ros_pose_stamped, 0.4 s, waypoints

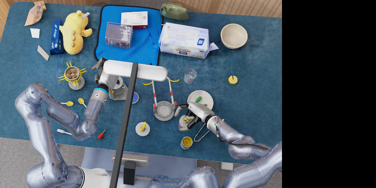R 284 -166 132, -42 81 -40, 90 33 -29, 58, tips -19 89 128, -31 141 139, -27 82 75, -44 82 67, -61 88 57. L 445 174 180, 20 28 -94, 83 -56 1, 26, tips 32 94 113, 58 123 134, 54 83 87, 90 89 99, 80 91 59. Camera -82 -48 1505, 32 3 -95, 11 -99 0
right_pose: {position: {x: 0.2843, y: -0.1656, z: 0.1320}, orientation: {x: -0.542, y: -0.638, z: -0.206, w: 0.506}}
right_gripper: {position: 0.0585}
right_thumb: {thumb_x: -0.0190, thumb_y: 0.0890, thumb_z: 0.1285}
right_index: {index_x: -0.0310, index_y: 0.1408, index_z: 0.1389}
right_middle: {middle_x: -0.0270, middle_y: 0.0817, middle_z: 0.0745}
right_ring: {ring_x: -0.0441, ring_y: 0.0824, ring_z: 0.0675}
right_little: {little_x: -0.0605, little_y: 0.0879, little_z: 0.0567}
left_pose: {position: {x: 0.4448, y: 0.1735, z: 0.1803}, orientation: {x: -0.870, y: -0.460, z: -0.157, w: 0.078}}
left_gripper: {position: 0.0262}
left_thumb: {thumb_x: 0.0315, thumb_y: 0.0940, thumb_z: 0.1134}
left_index: {index_x: 0.0585, index_y: 0.1227, index_z: 0.1337}
left_middle: {middle_x: 0.0542, middle_y: 0.0828, middle_z: 0.0867}
left_ring: {ring_x: 0.0901, ring_y: 0.0891, ring_z: 0.0994}
left_little: {little_x: 0.0803, little_y: 0.0908, little_z: 0.0589}

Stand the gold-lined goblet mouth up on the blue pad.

right_pose: {position: {x: 0.2334, y: -0.2057, z: 0.1086}, orientation: {x: -0.479, y: -0.791, z: -0.177, w: 0.338}}
right_gripper: {position: 0.0648}
right_thumb: {thumb_x: -0.0190, thumb_y: 0.0893, thumb_z: 0.1282}
right_index: {index_x: -0.0311, index_y: 0.1404, index_z: 0.1389}
left_pose: {position: {x: 0.4444, y: 0.1738, z: 0.1799}, orientation: {x: -0.870, y: -0.461, z: -0.157, w: 0.078}}
left_gripper: {position: 0.0337}
left_thumb: {thumb_x: 0.0313, thumb_y: 0.0943, thumb_z: 0.1130}
left_index: {index_x: 0.0585, index_y: 0.1222, index_z: 0.1335}
